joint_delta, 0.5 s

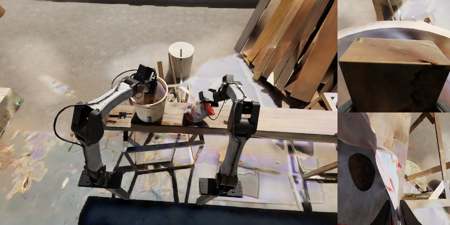R joints -4 124 97 -52 -44 -107, 458 -212 99, 18 69 -70, 91 16 39, 10. L joints -27 109 94 -34 -10 -14, 471 90 190, 65 -15 -74, -19 -98 3, 56. Camera -166 -48 925, 54 3 -84, 6 -100 1

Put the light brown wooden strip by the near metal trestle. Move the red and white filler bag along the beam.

R499485503500499499490 L501490511504496499459
